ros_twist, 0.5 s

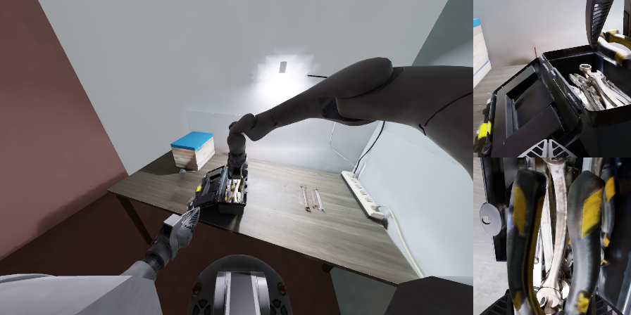R 487 12 168, 42 -3 -91, 7 100 0, 61. L 280 201 130, 93 -25 -28, -30 -95 -14, 0. Base. Camera -119 25 652, 86 0 -51, 0 -100 1

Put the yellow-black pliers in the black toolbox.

right_twist: {linear: {x: -0.020, y: 0.086, z: -0.073}, angular: {x: 0.01, y: -0.02, z: -0.02}}
right_gripper: {position: 0.020}
left_twist: {linear: {x: 0.000, y: 0.000, z: 0.000}, angular: {x: 0.00, y: 0.00, z: 0.00}}
left_gripper: {position: 0.000}
cmd_vel: {linear: {x: 0.000, y: 0.000}, angular: {z: 0.000}}
